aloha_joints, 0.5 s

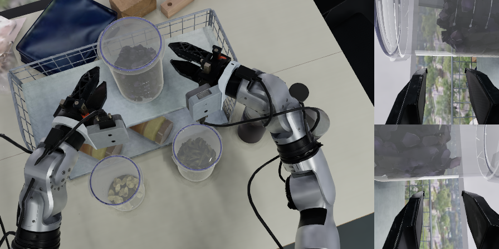R joints -67 -42 11 23 -24 -17 43, 445 -81 289, 76 63 -14, 19 -2 98, 37. L joints -69 45 -27 13 17 -3 -35, 441 55 291, 79 -60 -14, -19 -2 -98, 36. Camera 128 7 846, 32 -11 -94, -32 -95 0
[-1.212, 0.794, -0.472, 0.226, 0.295, -0.054, -0.613, 0.45, -1.174, -0.726, 0.198, 0.406, -0.417, -0.299, 0.750, 0.46]

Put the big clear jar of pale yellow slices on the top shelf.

[-0.639, 1.064, -0.181, -0.216, 0.158, -0.172, -0.562, 0.45, -0.698, -0.700, 0.153, -0.526, -0.514, 0.231, 0.847, 0.46]
